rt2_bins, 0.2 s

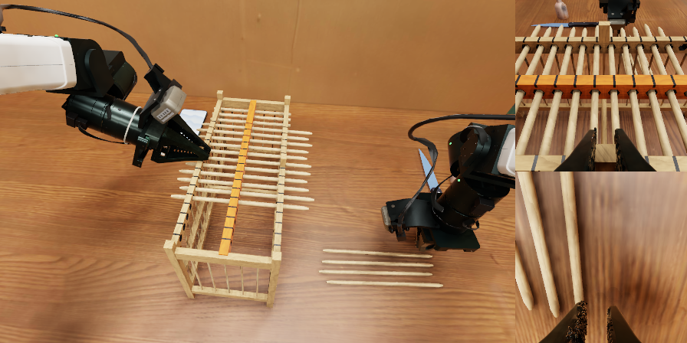R 301 -330 33, 4 -2 -100, 100 3 4, 14. L 351 80 187, -4 -91 -42, -100 4 0, 12. Camera 23 -31 523, 66 3 -75, 7 -100 2

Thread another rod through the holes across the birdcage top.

0 127 128 128 128 128 128 218 128 128 128 128 128 128 255
